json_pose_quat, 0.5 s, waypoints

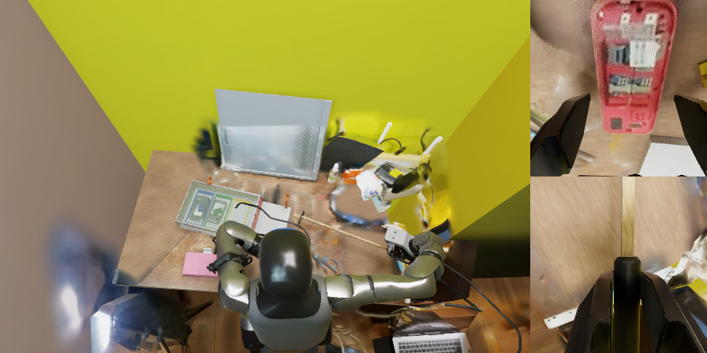R 158 -379 97, 13 26 -96, 88 -47 -1, 18. L 139 -9 17, 7 -1 -100, 17 99 0, 67. Camera -143 41 1156, 50 1 -87, -3 -100 -2
{"right": {"position": [0.158, -0.379, 0.097], "rotation": [0.079, -0.848, -0.510, -0.124], "gripper": 0.018}, "left": {"position": [0.139, -0.009, 0.017], "rotation": [0.034, 0.086, 0.996, -0.004], "gripper": 0.067}}

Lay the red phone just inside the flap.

{"right": {"position": [0.159, -0.378, 0.097], "rotation": [0.079, -0.848, -0.510, -0.122], "gripper": 0.000}, "left": {"position": [0.139, -0.008, 0.008], "rotation": [0.033, 0.087, 0.996, -0.003]}}
